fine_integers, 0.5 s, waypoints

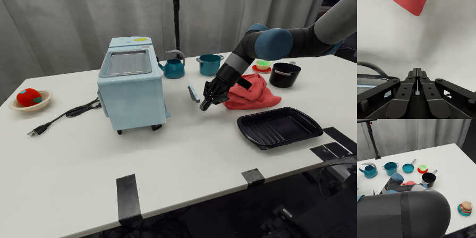R 598 91 48, -1 65 -76, -100 0 1, 1. Camera 147 380 416, 72 -29 -63, -40 -92 -4
59830,9125,4818,-18040,18173,6816,119

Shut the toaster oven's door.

61027,13136,14025,-16782,16879,8228,18
